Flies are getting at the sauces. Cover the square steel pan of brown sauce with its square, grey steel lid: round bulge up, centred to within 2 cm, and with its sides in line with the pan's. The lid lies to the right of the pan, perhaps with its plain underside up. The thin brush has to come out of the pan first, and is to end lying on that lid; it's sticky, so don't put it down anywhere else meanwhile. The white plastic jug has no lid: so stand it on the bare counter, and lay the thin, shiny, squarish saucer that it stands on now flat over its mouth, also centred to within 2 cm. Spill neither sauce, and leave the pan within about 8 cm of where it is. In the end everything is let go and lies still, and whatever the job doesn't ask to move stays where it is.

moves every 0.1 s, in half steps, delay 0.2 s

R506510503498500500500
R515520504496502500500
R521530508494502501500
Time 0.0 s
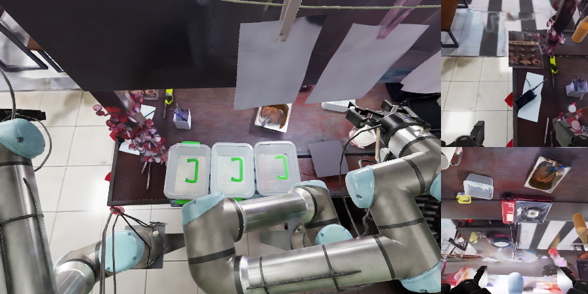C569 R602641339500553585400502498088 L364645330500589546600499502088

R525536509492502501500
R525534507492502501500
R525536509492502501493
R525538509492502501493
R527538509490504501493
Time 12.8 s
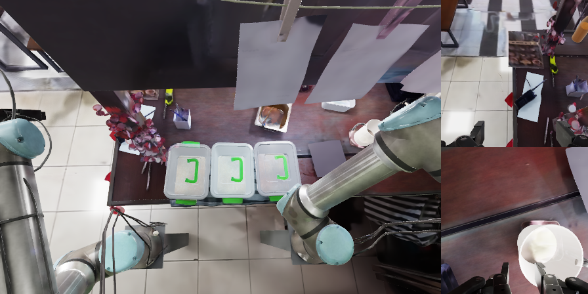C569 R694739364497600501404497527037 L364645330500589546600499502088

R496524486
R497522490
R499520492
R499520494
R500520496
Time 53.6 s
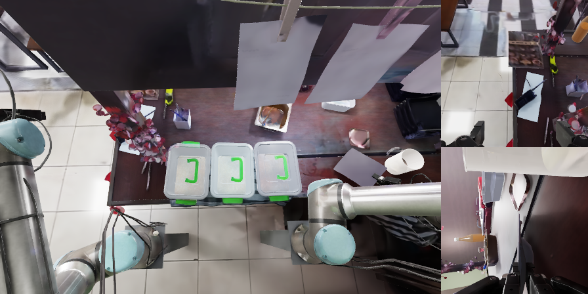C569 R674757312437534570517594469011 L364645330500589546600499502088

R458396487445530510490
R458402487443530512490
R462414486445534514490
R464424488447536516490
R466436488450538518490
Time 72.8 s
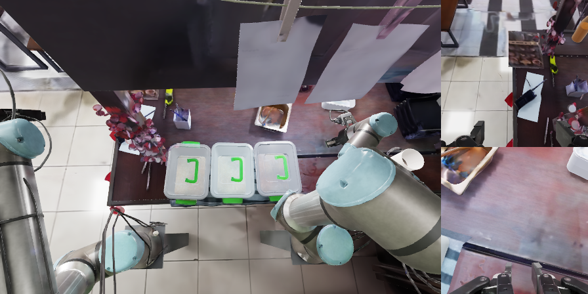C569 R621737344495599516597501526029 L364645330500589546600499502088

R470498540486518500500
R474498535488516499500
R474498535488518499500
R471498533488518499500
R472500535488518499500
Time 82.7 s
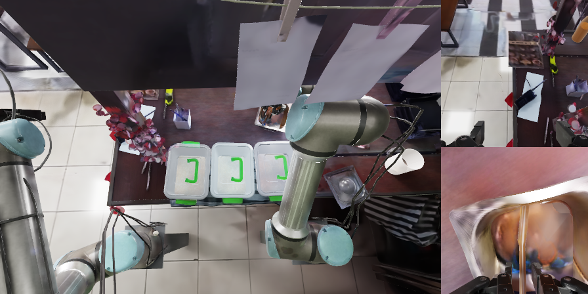C569 R560764393485595473587500451029 L364645330500589546600499502088

R500510496
R500510496
R498510496
R498508496
R498508496
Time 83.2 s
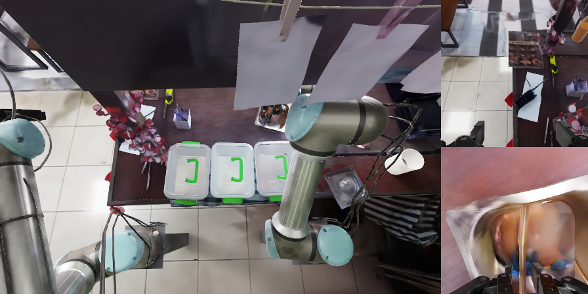C569 R560765393485595473587500451029 L364645330500589546600499502088

R500508496
R500506496
R500504498
R500502498500500500472
R500502498500500500472
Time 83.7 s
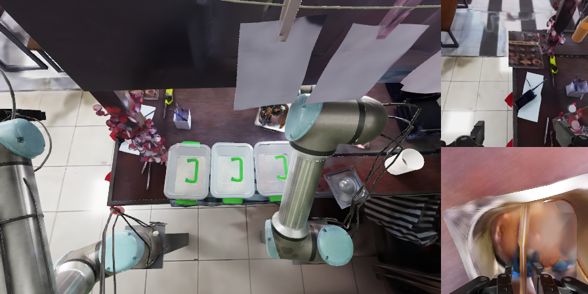C569 R560766393485595473587500451029 L364645330500589546600499502088

R502502498500500500472
hold
R502500500500500500483
R502500500500500500484
R500500500500500500484
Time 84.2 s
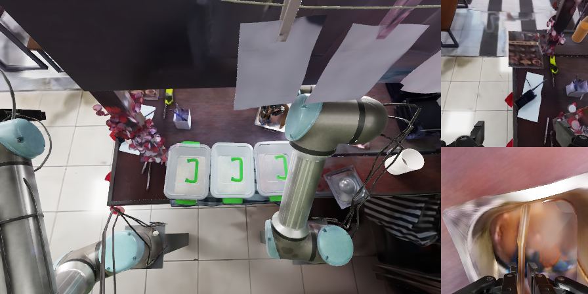C569 R560766393485595473587500451017 L364645330500589546600499502088

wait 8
R502478500508500495490
R502456500517500490490
R508422499530502483490
R512390503542502477490
R524402497536506480490
R532424494528508485490
R539448490519508490490
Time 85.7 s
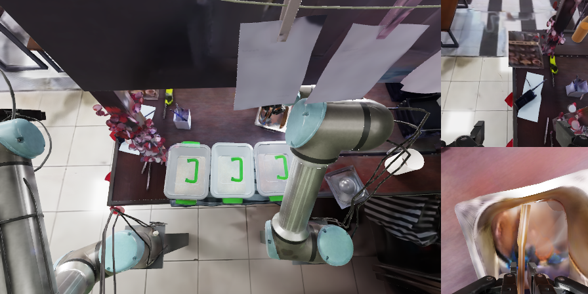C569 R560759392491598483587500451017 L364645330500589546600499502088

R543466489513510492490
R547474489509510495490
R547478489508510495490
R547480487506510495490
R545482489506510495490
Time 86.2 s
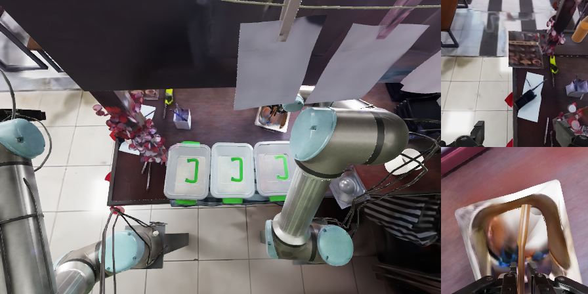C569 R566752390496600494585500447017 L364645330500589546600499502088

R545484489506510495490
R545486489504510498490
R547488487504510498490
R549488487504510498490
R549488487504510498490
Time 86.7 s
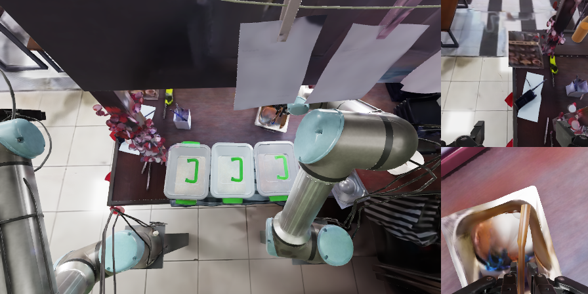C569 R573750388498600496582500442017 L364645330500589546600499502088

R549488487504510498490
R549488487504510498490
R547488487504510498490
R547490485504510498490
R547490485504510498490
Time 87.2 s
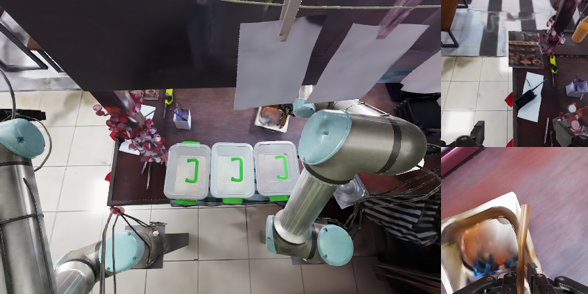C569 R580749386498600497579500438017 L364645330500589546600499502088

R546490483504510498490
R548490483502510498490
R548490483502512498490
R548490483502512498490
R548490483504512498490
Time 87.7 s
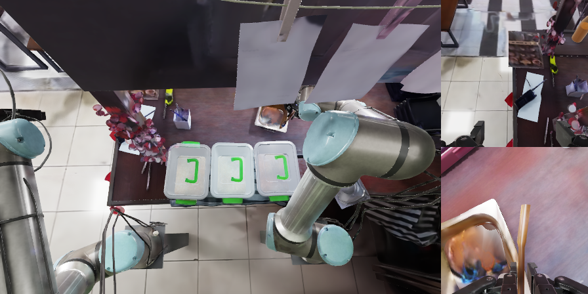C569 R586748383499600499576500434017 L364645330500589546600499502088

R544490483504510498490
R544492481504510498490
R544492479502510498490
R544494477502510498490
R544494475502512498490
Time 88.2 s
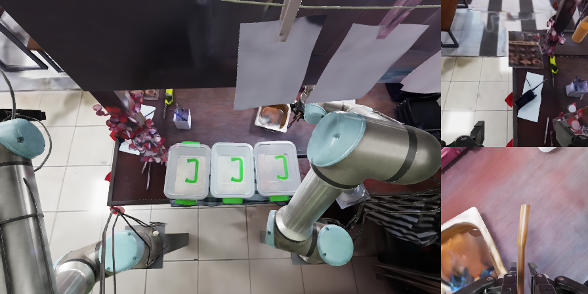C569 R593748380500600500572500430017 L364645330500589546600499502088

R543494473502512498490
R543494473502512498490
R543494473502512498490
R542494475502510498490
R541496473502510498490
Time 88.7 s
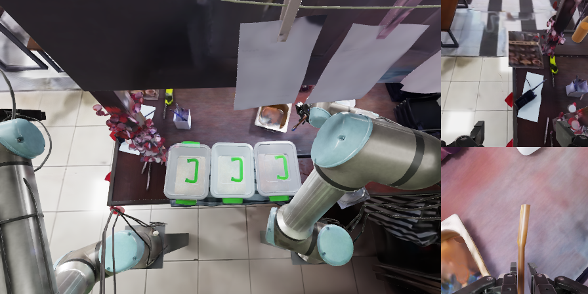C569 R598748377501600500568499427017 L364645330500589546600499502088

R539496472502510500490
R539496470502510500490
R539498468502510500490
R537498468502510500490
R537498468502510498490
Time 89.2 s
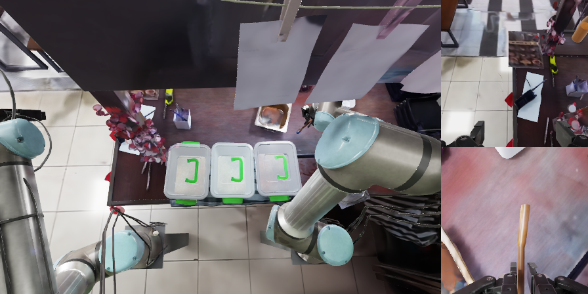C569 R604748372502600500564499423017 L364645330500589546600499502088

R537498468502512498490
R537498468502510498490
R536498466502512498490
R534500464502510500490
R532500464502510500490
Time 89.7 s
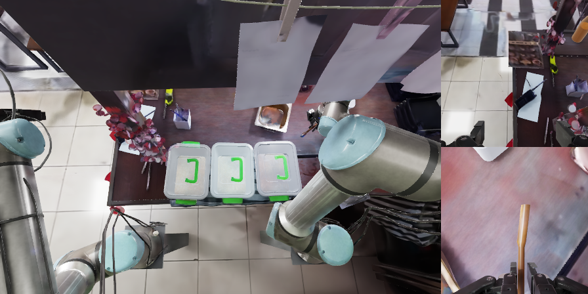C569 R609748367502600501560499420017 L364645330500589546600499502088

R532500462502510500490
R532502462502510500490
R532502462502510500490
R532502462502510500490
R530502464500510498490
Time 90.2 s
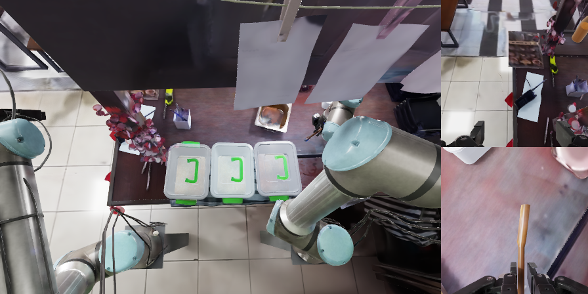C569 R615749361502600501555500416017 L364645330500589546600499502088

R528502465500510498490
R528502463500510498490
R528502461500510500490
R530502460502510500490
R530502460502510500490
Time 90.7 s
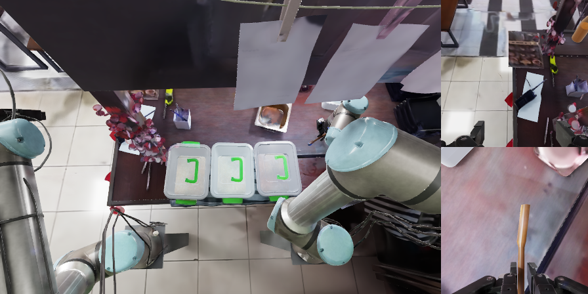C569 R619750355503600501550500414017 L364645330500589546600499502088

R530502460502510500490
R530502460500510500490
R528502463500510500490
R528502463500510500490
R528504461500510500490
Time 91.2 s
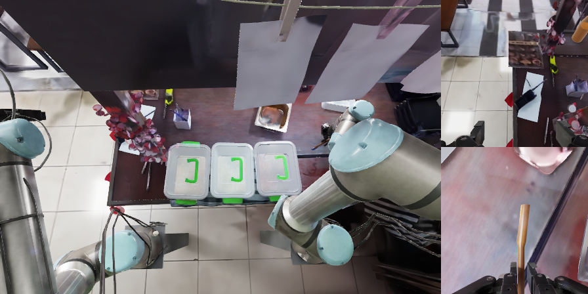C569 R622751349502600501546500411017 L364645330500589546600499502088

R528504461502510498490
R528504461502510498490
R528504461502510498490
R530504460500510500490
R530504460500510500490
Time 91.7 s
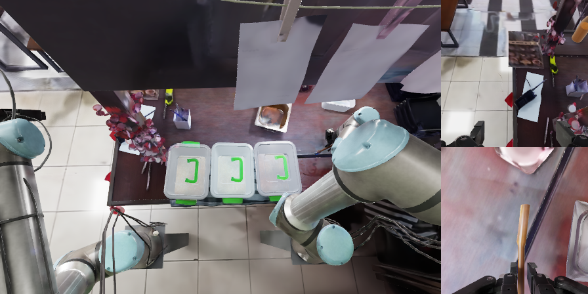C569 R626752343503600501541500409017 L364645330500589546600499502088

R528504461500510500490
R528504463500508500490
R528506463500508500490
R528508463500506500490
R528510463502506498490
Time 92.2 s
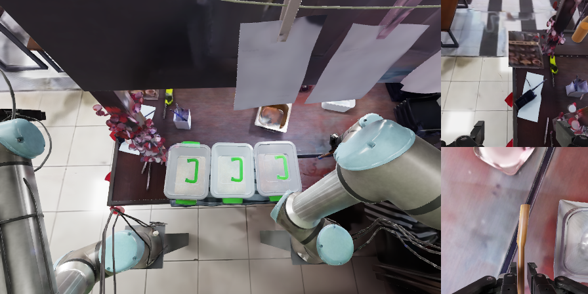C569 R630753337502600501537500407017 L364645330500589546600499502088

R528512463502506498490
R528512461502506498490
R528512461500506500490
R528512463500506500490
R526514465
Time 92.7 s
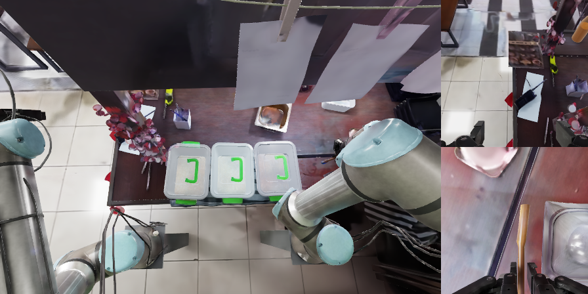C569 R634755331503600501533500406017 L364645330500589546600499502088

R526518465
R526522465
R525522467
R525522467
R523520471
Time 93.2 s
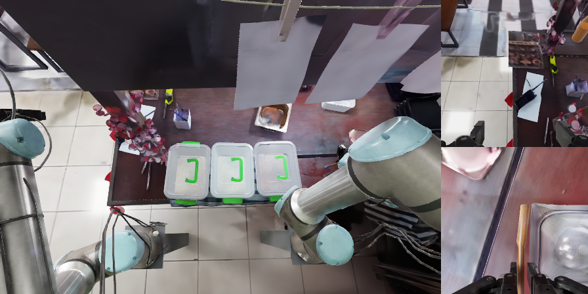C569 R638758326503600501531500405017 L364645330500589546600499502088

R521518474
R519518476
R516516478500502500490
R516514480
R510510485
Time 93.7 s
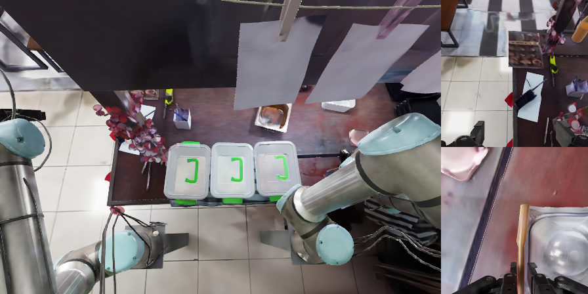C569 R641761321503600501531500405017 L364645330500589546600499502088

R511508487
R511508489
R511508489
R511508489
R509508489
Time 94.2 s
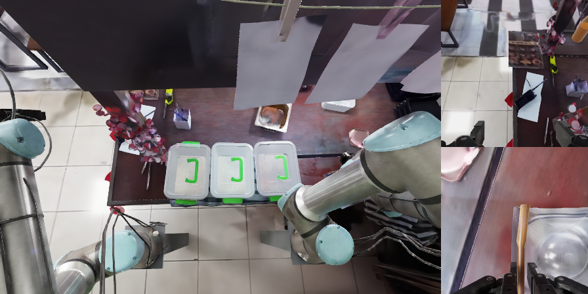C569 R643762319503600501531500405017 L364645330500589546600499502088

R509508489
R507508491
R507506491
R507506493
R507504493
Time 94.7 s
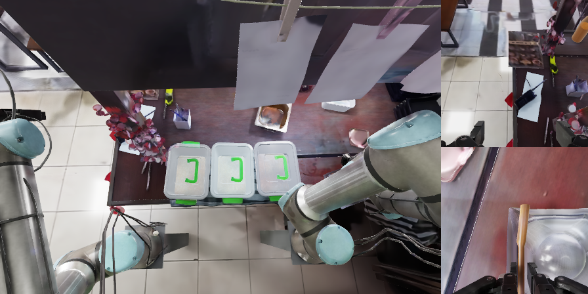C569 R644764318503600501531500405017 L364645330500589546600499502088

R507504493
R505504493
R505504493
R506504495
R506504495
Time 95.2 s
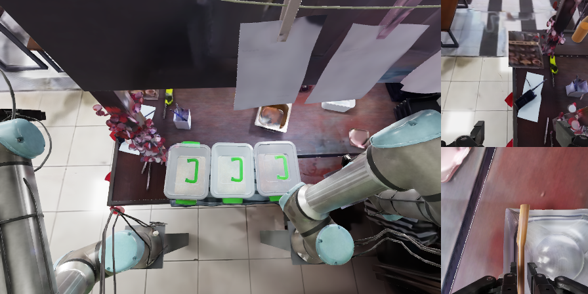C569 R644764317503600501531500405017 L364645330500589546600499502088

R506504495
R506504495
R507504493
R506504495
R506502495
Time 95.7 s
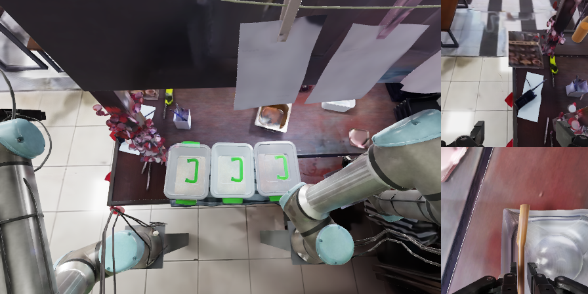C569 R645765316503600501531500405017 L364645330500589546600499502088

R504500498
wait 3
R502504500
R500508502
R500512502
R498514502500498500490
R498514502
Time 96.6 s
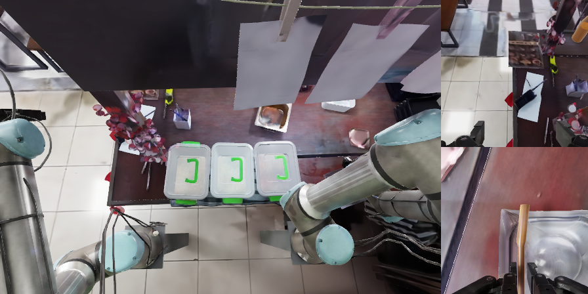C569 R645766315503600501531500405017 L364645330500589546600499502088

R496512502
R496512502
R496510502
R496510502
R496510502500498500490
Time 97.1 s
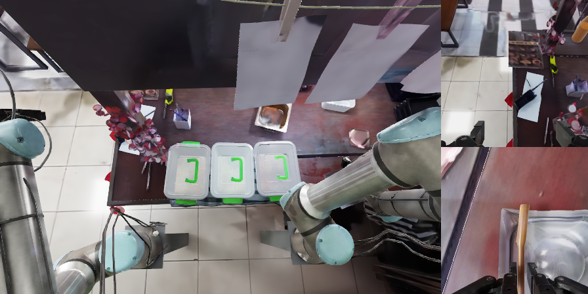C569 R645768315503600501531500405017 L364645330500589546600499502088

R496510502
R498508502
R498508502
R498508500
R498508500
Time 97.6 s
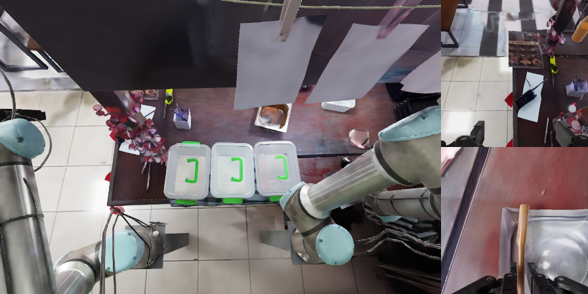C569 R645769316503600501532500405017 L364645330500589546600499502088

R498510500
R498510500
R498508502
R498506502
R498504502
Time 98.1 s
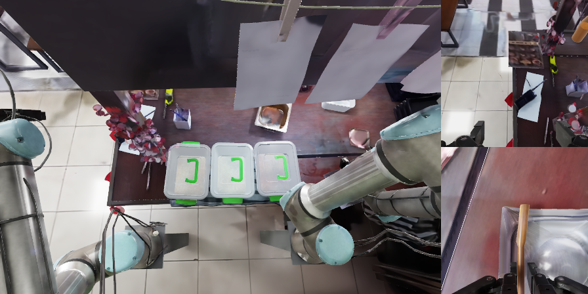C569 R645770316503600501532500405017 L364645330500589546600499502088

R500502502500498500514
R500502502500498500508
R500500500500498500508
R500500500500500500508
hold
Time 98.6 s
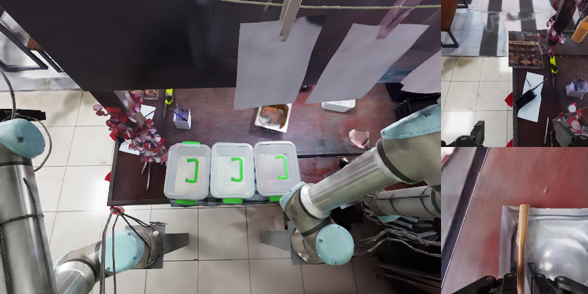C569 R645771316503600501532500405022 L364645330500589546600499502088

hold
hold
hold
hold
hold
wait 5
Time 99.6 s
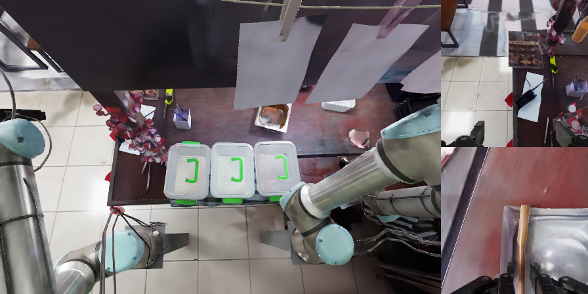C569 R645771316503600501532500405025 L364645330500589546600499502088

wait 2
R500472500
R500444500
R505434487515500504500
R509430473527502511500
R512448462536502516500
R513464458540504518500
R513478456540504518500
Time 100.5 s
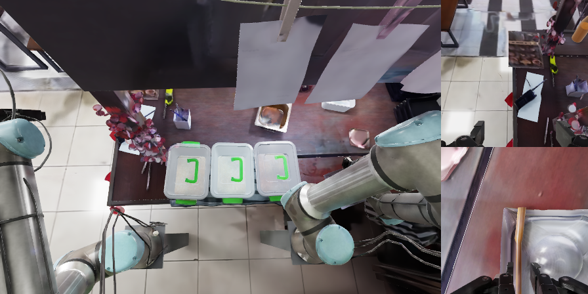C569 R645763314500600507532507405025 L364645330500589546600499502088

R511486469532502513500
R513492468529502511500
R513496468529502511500
R514498464531502511500
R514500464529502511500
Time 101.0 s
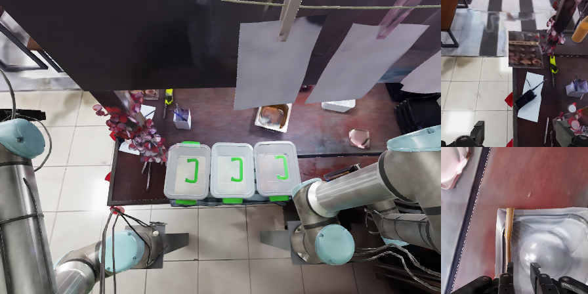C569 R647760308493597524529525408025 L364645330500589546600499502088

R514502464529502509500
R516504462529500509500
R516504462529500509500
R516506460529500509500
R513504468523500508500
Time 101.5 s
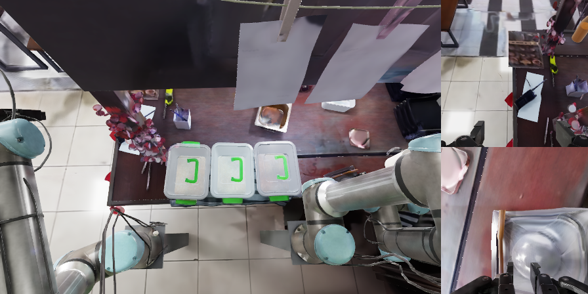C569 R649760302487591540527541413025 L364645330500589546600499502088

R513506468525500507500
R512506466525500507500
R516506464527500507500
R518506460529500509500
R515506468523500508500
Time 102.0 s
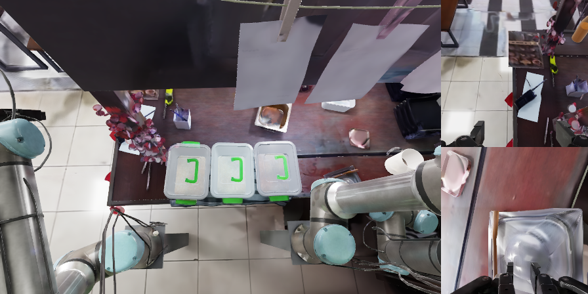C569 R651761297484584551525554419025 L364645330500589546600499502088

R514506466523500508500
R514506466525502507500
R516506464525502507500
R516506464525502507500
R516506466523500508500
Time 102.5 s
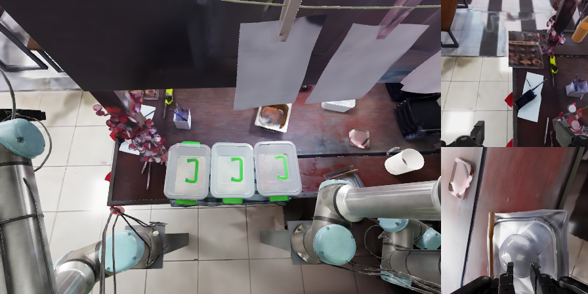C569 R653762292480576562522565427025 L364645330500589546600499502088

R515504470523500506505
R513504472521500506505
R511504475519500506505
R511504477517500504505
R510504479515500504500
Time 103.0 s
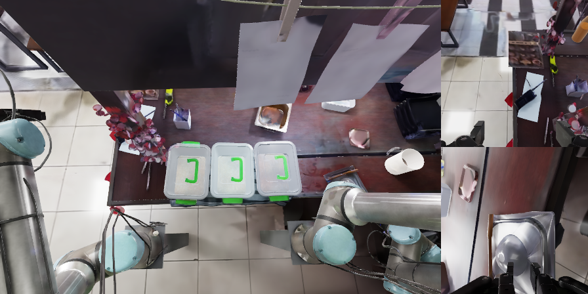C569 R655763287478568570520573435029 L364645330500589546600499502088

R510504481515500504500
R508504483513500505500
R508504483512500503500
R506504485510500503500
R507502487508500503500
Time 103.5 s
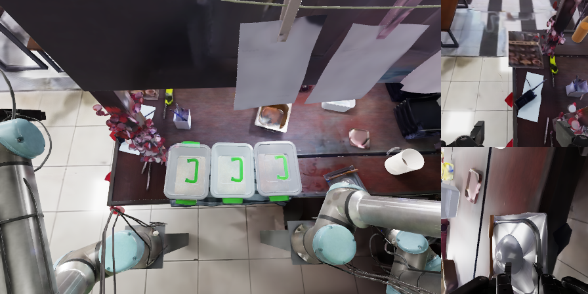C569 R657763284476562575518578441030 L364645330500589546600499502088

R505502489508500503500
R505502489506500501500
R505502489506500501500
R505502491506500501500
R503502492506500501500
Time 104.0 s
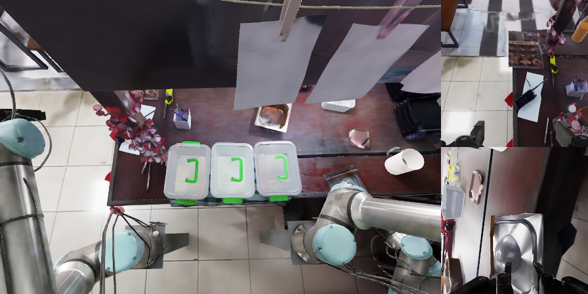C569 R658763282476559577517581444030 L364645330500589546600499502088

R503502492506500501500
R503502492
R503502492506500501500
R503502492
R503504494506500503500
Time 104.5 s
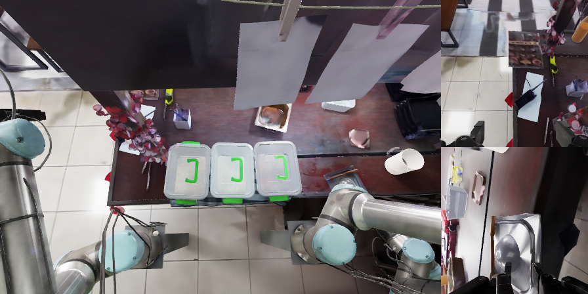C569 R658764281475556579517583446030 L364645330500589546600499502088

R503504494
R503504494
R503502494504500502500
R503502494
R502502496
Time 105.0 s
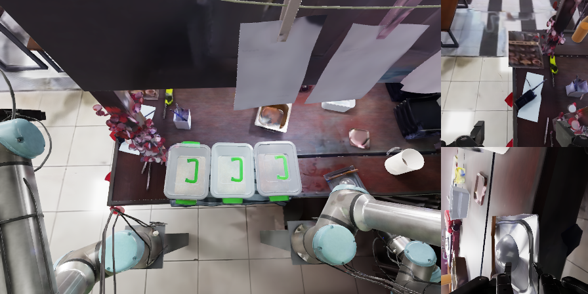C569 R658764280475554580516584448030 L364645330500589546600499502088

hold
hold
hold
hold
hold
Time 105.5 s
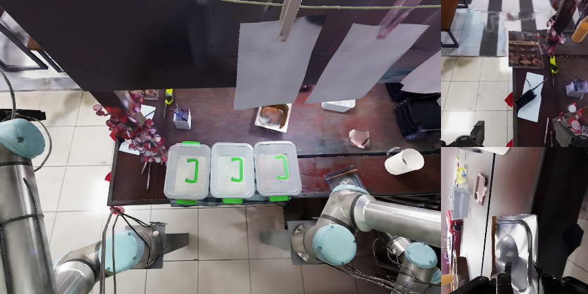C569 R659764279475553581516585449030 L364645330500589546600499502088

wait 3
R500506500510500503500
R500512500519500506500
R500520500533500510500
R502526502544500513500
R502524502538500512500
R502526500540502512500
R500526500540502512500
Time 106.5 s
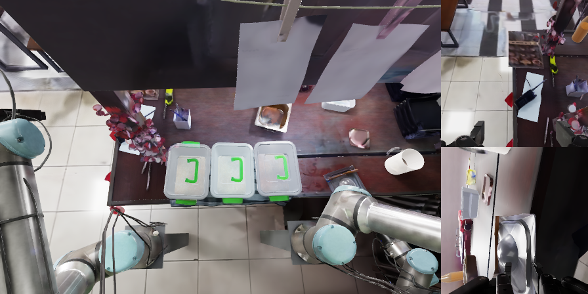C569 R659766279473542586512591460030 L364645330500589546600499502088

R500524500540502512500
R500524500540500512500
R500522500538500512500
R500522500533500510500
R500518500527500509500
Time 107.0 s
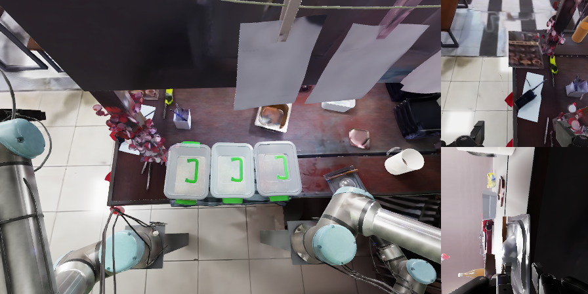C569 R659770279471520594506598481030 L364645330500589546600499502088

R498514504521500506500
R499510508517500504500
R497506510513500505500
R497504512510500503500
R497504512508500503500
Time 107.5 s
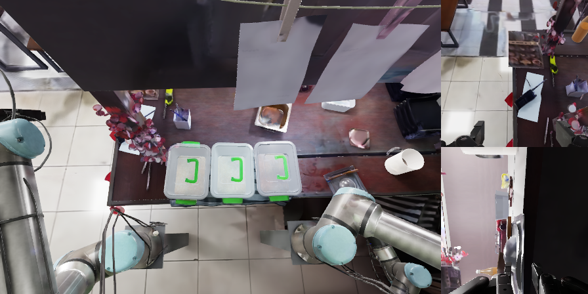C569 R659773280470507595502600493030 L364645330500589546600499502088

R497502512506500501500
R497502512
R497500512
R497500510
R497500510
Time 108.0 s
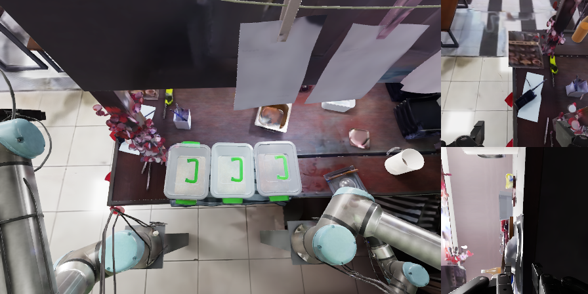C569 R658773281470503595501600497030 L364645330500589546600499502088

R495500511
R495500511502500502500
R495500511
R497500510
R497498508
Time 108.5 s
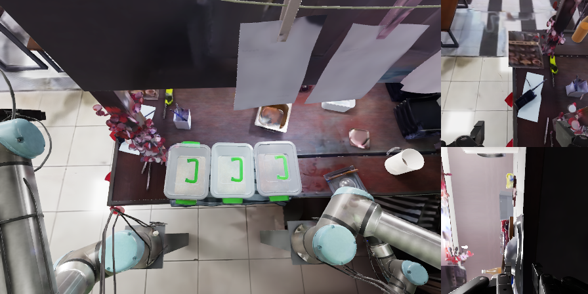C569 R658773283470503595501600497030 L364645330500589546600499502088

R497498508
R497498508
R497498510
R497500508
R497500506
